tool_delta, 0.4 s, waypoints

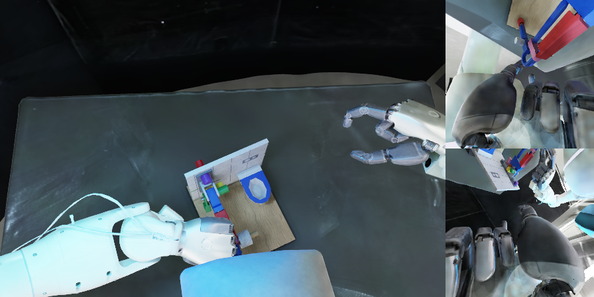R 242 685 261, -80 60 -5, 20 18 -96, 45, tips -47 -68 201, -42 -121 200, -20 -77 98, -1 -80 91, 17 -86 81. L 28 855 58, 42 91 -1, 90 -41 12, 26, tips -46 80 195, -44 114 195, -20 75 101, 1 78 94, 18 84 83. Camera 1037, 0 94 33, 100 0 0

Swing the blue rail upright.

R514499502504505497503t500500500i500500500m500500500r500500500 L501501499500500500502t500501500i500500500r500500500
